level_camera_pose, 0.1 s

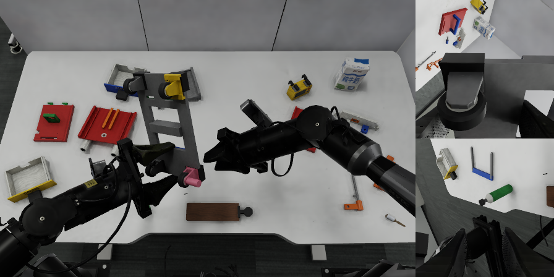R 14 618 244, -77 63 -1, 62 76 -19, 30. L -69 547 211, 78 31 54, -15 -75 65, 57. Camera 840, 0 90 43, 100 0 0
R503654311423563499562576481030 L483637303578531554485425565057

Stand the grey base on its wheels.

R502644312414551498548580464031 L483637303578531554484425565016
